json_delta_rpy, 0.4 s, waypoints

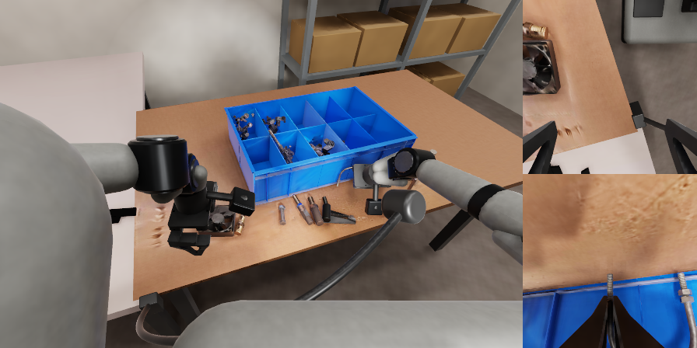R 614 -254 43, 56 -2 -83, 2 100 0, 5. L 342 179 184, -3 -1 -100, -100 -1 3, 89. Base. Camera 63 62 634, 70 -1 -72, 0 -100 1

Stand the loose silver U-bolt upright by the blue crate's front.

{"right": {"position": {"x": 1.0, "y": -1.6, "z": 0.4}, "rotation": {"roll": -0.2, "pitch": -0.1, "yaw": 0.1}, "grip": 0.00}, "left": {"position": {"x": -0.1, "y": 0.0, "z": 0.0}, "rotation": {"roll": 0.0, "pitch": 0.1, "yaw": 0.0}, "grip": 1.00}}
